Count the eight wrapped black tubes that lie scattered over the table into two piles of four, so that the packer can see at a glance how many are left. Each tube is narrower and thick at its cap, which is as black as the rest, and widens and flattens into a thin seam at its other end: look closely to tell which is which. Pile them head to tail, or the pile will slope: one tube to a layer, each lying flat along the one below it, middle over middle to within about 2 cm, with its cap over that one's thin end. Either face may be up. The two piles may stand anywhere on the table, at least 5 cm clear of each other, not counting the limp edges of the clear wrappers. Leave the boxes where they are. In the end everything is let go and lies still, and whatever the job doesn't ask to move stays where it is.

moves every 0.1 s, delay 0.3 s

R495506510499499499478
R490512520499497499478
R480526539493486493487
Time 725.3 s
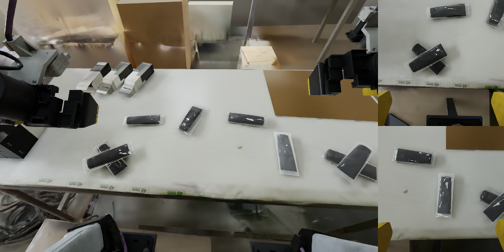C550 R576560322504588546600501491094 L438562310498587549600505495094

R475537553488476488500
R472546563483463483500
R473545566483454480500
R475544562484447481500
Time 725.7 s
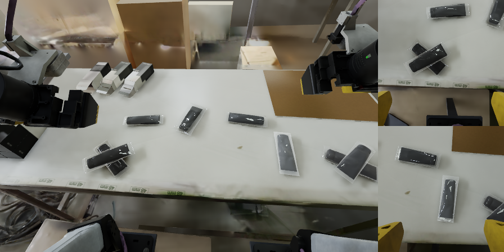C550 R571565329502590543600498500073 L438562310498587549600505495094

R476545555483444483500
R479548542482445486500
R481549533481446489500
R484554521482449492500
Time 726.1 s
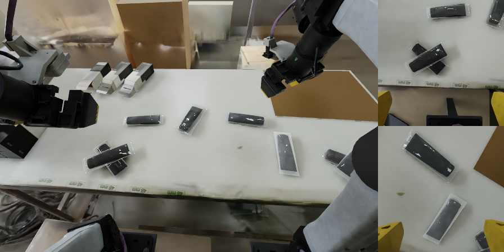C550 R559583353501597525588487545073 L438562310498587549600505495094

R486556516483452494500
R490556505484463496500
R492552502487473498500
R496537496490484499500
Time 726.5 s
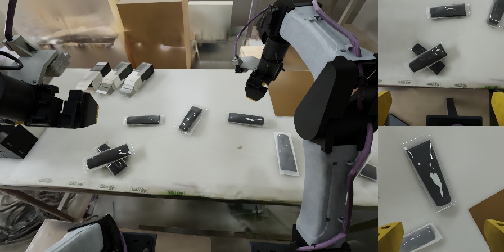C550 R552600368502599513554488584073 L438562310498587549600505495094

R498524495494491500500
R499515494495495500500
R499511492495496500500
R499506493496497500500
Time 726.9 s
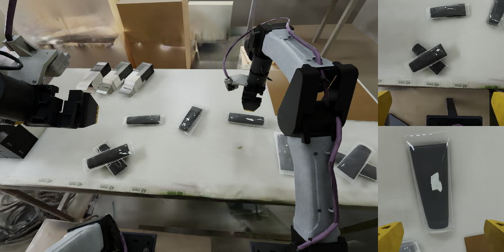C550 R550615371503600503531496595073 L438562310498587549600505495094

R499507492496498500500
R499506491495498500500
R499505490495498500500
R499502492496499500500
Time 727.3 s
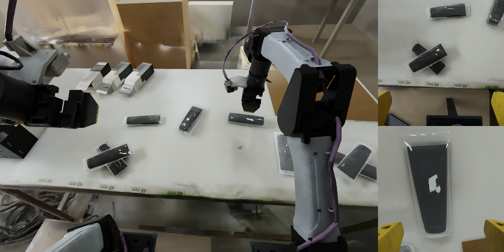C550 R550617371503600504529495596073 L438562310498587549600505495094

R499502492496499500500
R499502493496499500500
R499502495
R499502497
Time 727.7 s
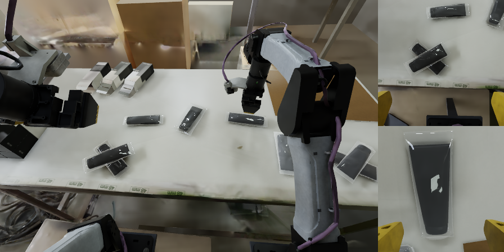C550 R550618370503600502528497596073 L438562310498587549600505495094

hold
hold
R500500502
R500499503
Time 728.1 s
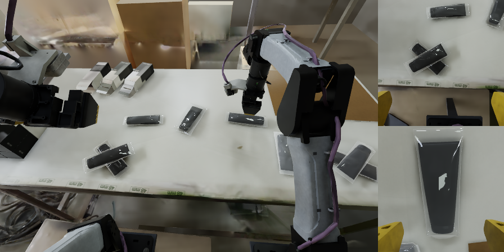C550 R549618368503600499527500596073 L438562310498587549600505495094

R499498503
R500498502
hold
hold
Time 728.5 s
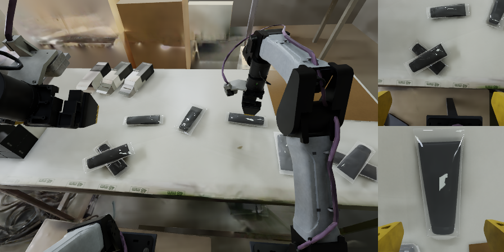C550 R549619368503600499527500596073 L438562310498587549600505495094

hold
R500509497
R500518496
R500531496
R500532502505500501500
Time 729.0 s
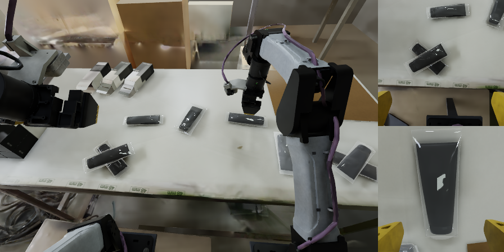C550 R549618369503600499527500596073 L438562310498587549600505495094

R499523508508500501500
R499513513510500501500
R499503512508500501500
R499498511508500501500
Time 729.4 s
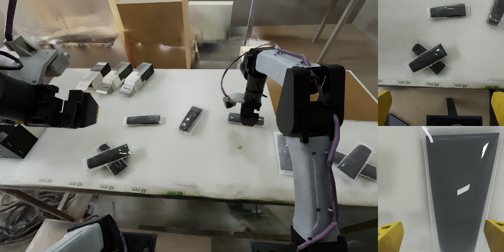C550 R550632364504600492527507596073 L438562310498587549600505495094

R499498509506500501500
R499498506505500501500
R499497505504500501495
R499497503503500501495
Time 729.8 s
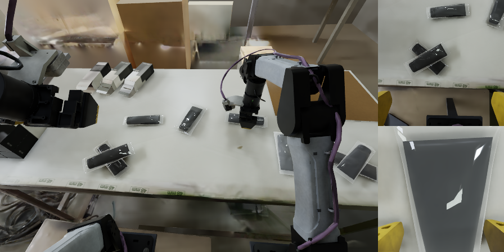C550 R550635366503600496527503596073 L438562310498587549600505495094

R500497503503500500490
R500497502503500500490
R500497500502500500490
R500497498501500500490
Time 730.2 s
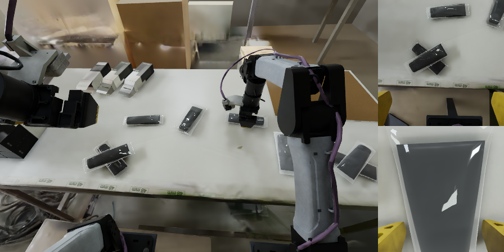C550 R549635367503600498527501596067 L438562310498587549600505495094

R500496498500500500490
R500496499500500500490
R500497500500500500490
R500496500500500500490
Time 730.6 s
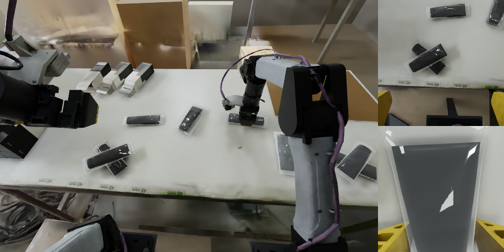C550 R549636367503600500527499596053 L438562310498587549600505495094

R500497500500500500495
R500497500500500500495
R500497500500500500495
R500497500500500500505
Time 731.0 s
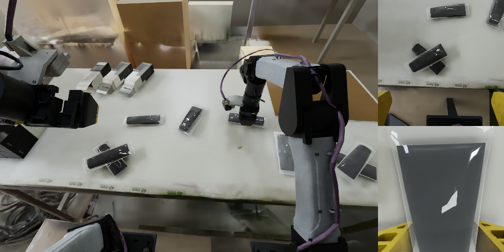C550 R549636367503600500527500596050 L438562310498587549600505495094

R500497501
R500497502
R500497503
R500498504
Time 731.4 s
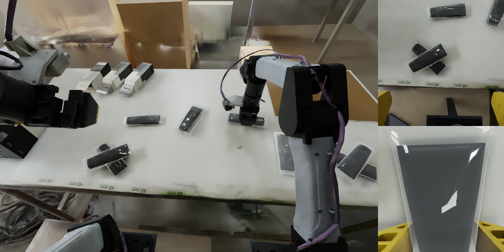C550 R549636367503600499527500596050 L438562310498587549600505495094

R500498504
R500499503
R500500502
hold
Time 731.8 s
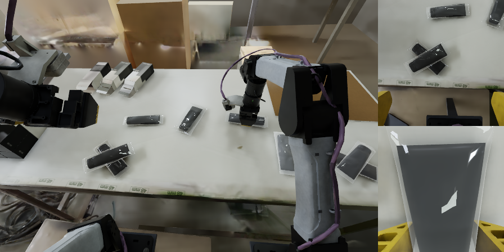C550 R549635367503600498527501596050 L438562310498587549600505495094

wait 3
R500489502
R500477501
R500457500
R500442497
R507442483498506500500
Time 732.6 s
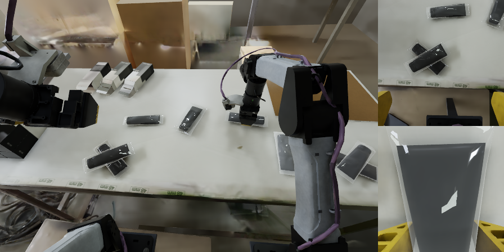C550 R549634367503600500527500596050 L438562310498587549600505495094

R514448468496512500500
R520469454494524500500
R524485452494533501500
R529499453496543501500
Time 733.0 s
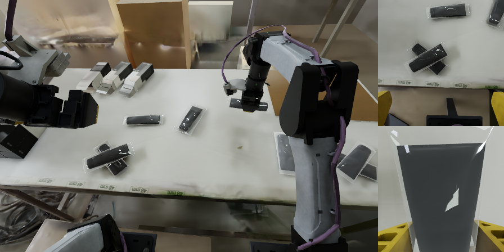C550 R549617370503600506528494596050 L438562310498587549600505495094

R529505459499548501500
R530505460502555501500
R532503461505559501500
R534506459506564501500
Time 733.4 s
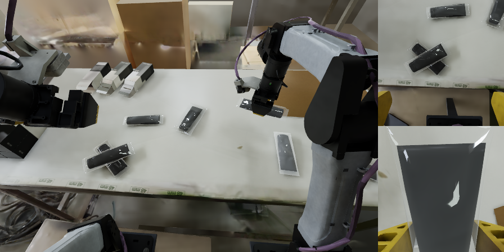C550 R556609355503600500554498584050 L438562310498587549600505495094

R535509459506567501500
R530520465505562502500
R526528473505556502500
R518536484504542502500
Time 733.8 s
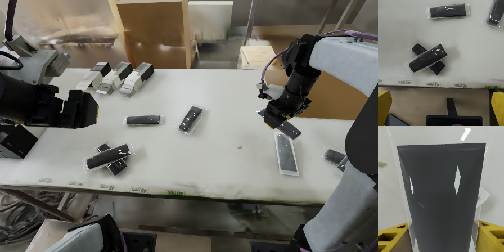C550 R567609340502600501590498543050 L438562310498587549600505495094

R512539493503530501500
R507533502503519500500
R505528505504512500500
R505519506503508500500
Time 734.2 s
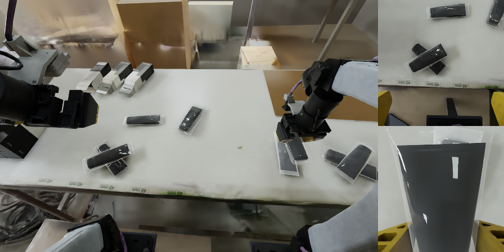C550 R576617329501600502600499495050 L438562310498587549600505495094

R504515503501505500500
R504511502500504500500
R503510500499504500500
R503511498498504500500
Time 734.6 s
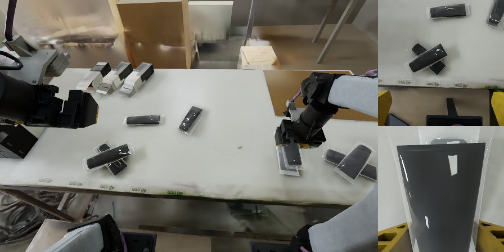C550 R577622330501600505599499485050 L438562310498587549600505495094

R503511497497504500500
R502510497497503500500
R502508497497502500500
R501505497
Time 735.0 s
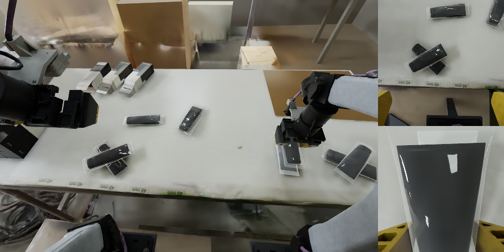C550 R577623331502600507599500484050 L438562310498587549600505495094

R501502499
hold
hold
hold
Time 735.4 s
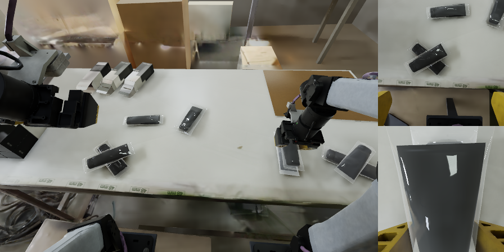C550 R578625330501600505598500481050 L438562310498587549600505495094

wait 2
R500503500
R500506500
R500509500
R500511499
R500509500
R500506501
R501503502501499499523
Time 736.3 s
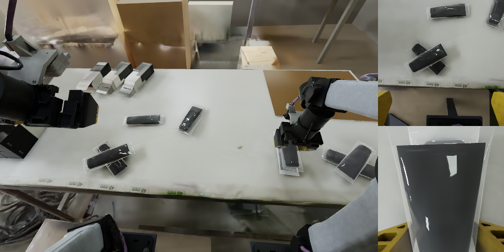C550 R578627330501600504598500481050 L438562310498587549600505495094

R500502501501499499523
R500493500500499500515
R500484499
R502465498500500500500
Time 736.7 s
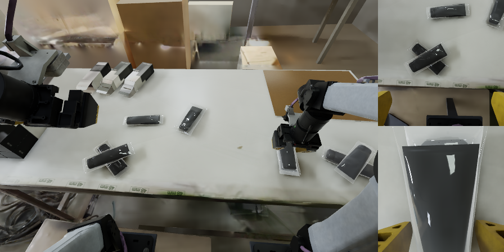C550 R578629330501600505598500481064 L438562310498587549600505495094

R505447499501501500500
R529445493501512502500
R551450484500523504500
R569470474497532507500
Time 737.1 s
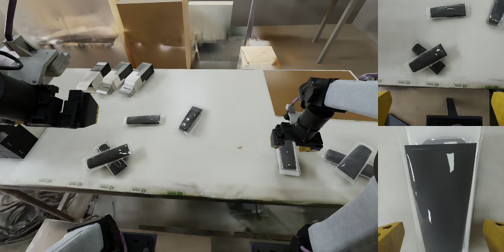C550 R578625330501600504598500481072 L438562310498587549600505495094

R571484471495536509500
R564496475494536511500
R560500479495535511500
R549499484497528509500
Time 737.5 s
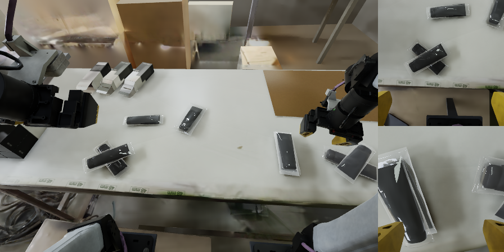C550 R599611327502600506590501456072 L438562310498587549600505495094

R542497487498522507500
R526497492499512505500
R516499495500506505500
R504499497500502504500
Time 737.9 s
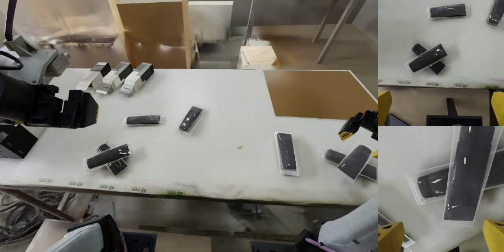C550 R622612319496600502567504426072 L438562310498587549600505495094

R499498499500500503500
R497497501
R497496502
R497496502
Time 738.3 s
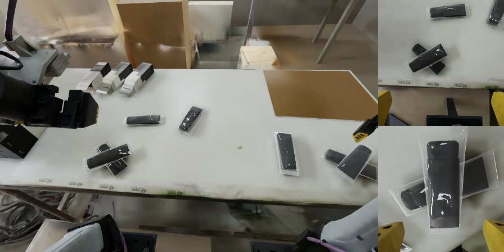C550 R629613317494600501560505420072 L438562310498587549600505495094

R497496502
R497497502
R497499501
hold
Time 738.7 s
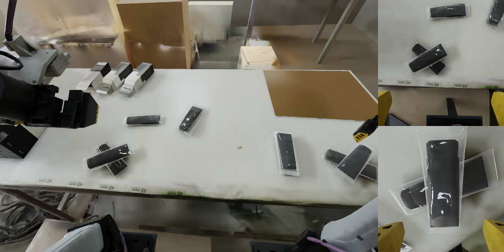C550 R629613317493600501560505420072 L438562310498587549600505495094

hold
hold
hold
hold
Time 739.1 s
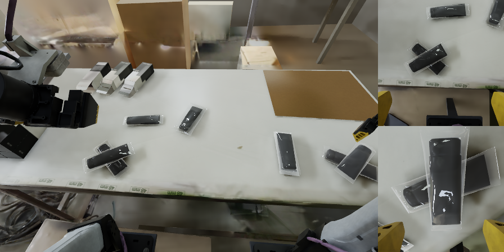C550 R629612317492600501560506420072 L438562310498587549600505495094

R501513501
R501525501
R501539501
R501548501
R503541503
R505532504502500498500
R506519505503500497500
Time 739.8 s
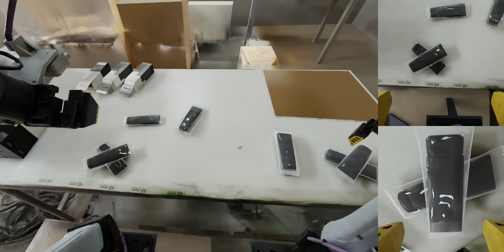C550 R628619317490600500560506421072 L438562310498587549600505495094

R504512504503500497500
R502509502
R500507500
R500505500501500500495
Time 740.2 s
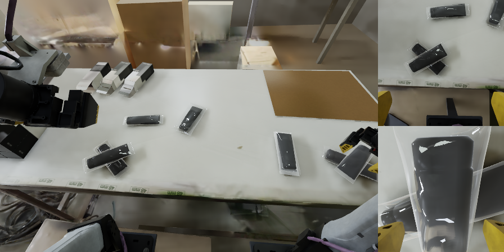C550 R628628317490600500561506421072 L438562310498587549600505495094

R500505499500500500495
R499504499500500500490
R499504499500500500490
R499504499500500500490
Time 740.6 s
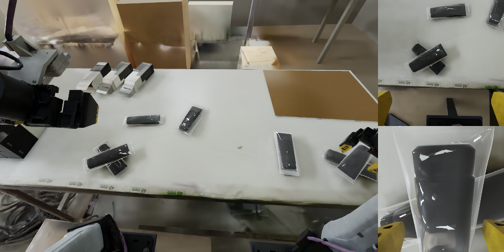C550 R629629318491600502561506421069 L438562310498587549600505495094

R499503499500500500490
R500501500500500500490
R500501500500500500490
R500500500500500500490
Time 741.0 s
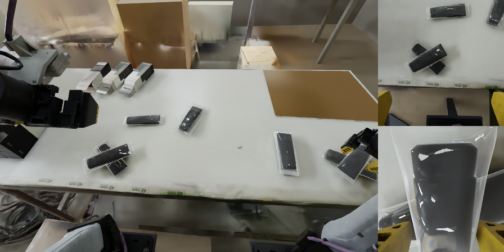C550 R629630318491600502561507421055 L438562310498587549600505495094

R500500500500500500495
R499487500500500500495
R498473500500500500495
R474461506500489498505
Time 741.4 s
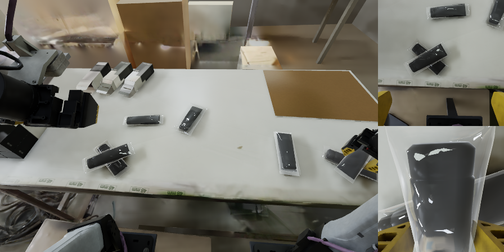C550 R629630318491600502561507421050 L438562310498587549600505495094

R453450512501478496500
R427455517501465494500
R412467516500457494500
R415483511498457494500
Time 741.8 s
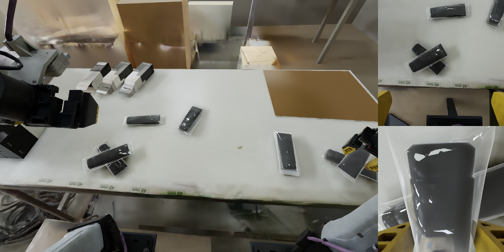C550 R626627318491600501564506423050 L438562310498587549600505495094

R424492509497460494500
R441496508498471494500
R453496508500480494500
R474499505502491495500
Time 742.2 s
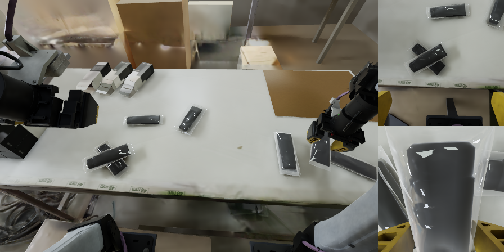C550 R595619327494600498591505459050 L438562310498587549600505495094

R488502504503498496500
R500499503504502496500
R503495503504503496500
R504492504504503496500
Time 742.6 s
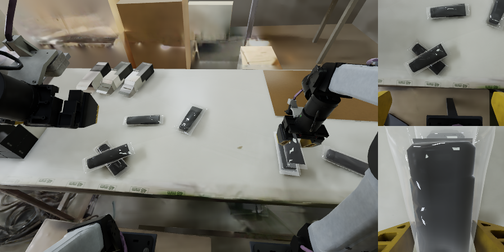C550 R577622329496600494599502484050 L438562310498587549600505495094

R504491502503503497500
R504491501503503497500
R504491501503502497500
R503491501503502497500
